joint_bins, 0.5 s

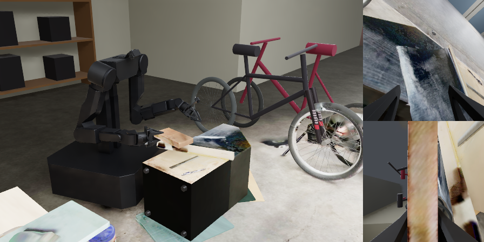R joints 20 3 -10 -116 -95 -9 47, 321 -155 116, 78 63 -4, -4 -1 -100, 31. L joints -3 -2 8 112 38 0 -51, 422 191 109, 85 -36 -40, -9 -83 55, 69. Camera 982 -1671 802, -32 88 -34, 94 34 0

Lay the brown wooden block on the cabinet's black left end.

103 116 158 141 149 118 112 0 126 131 131 129 170 139 116 180
